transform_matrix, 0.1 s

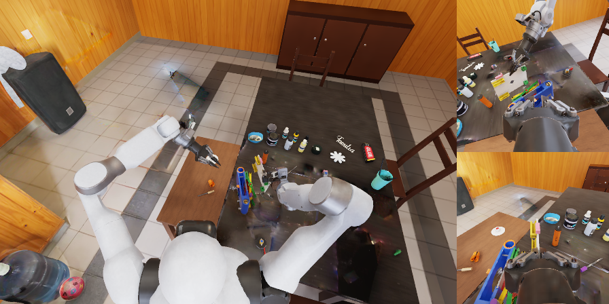R 550 -264 197, 80 21 -57, 26 -97 1, 4. L 509 -29 290, -22 -73 -65, -89 43 -18, 17. Camera -119 -62 1162, 63 -1 -77, 1 -100 2
right matrix: 0.546 0.259 0.797 0.550 0.158 -0.966 0.206 -0.264 0.823 0.013 -0.568 0.197; gripper: 0.004
left matrix: -0.404 -0.887 -0.223 0.509 -0.536 0.427 -0.728 -0.029 0.741 -0.175 -0.648 0.290; gripper: 0.017

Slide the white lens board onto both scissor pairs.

right matrix: 0.679 0.133 0.722 0.514 0.088 -0.991 0.100 -0.254 0.728 -0.005 -0.685 0.130; gripper: 0.000
left gripper: 0.018
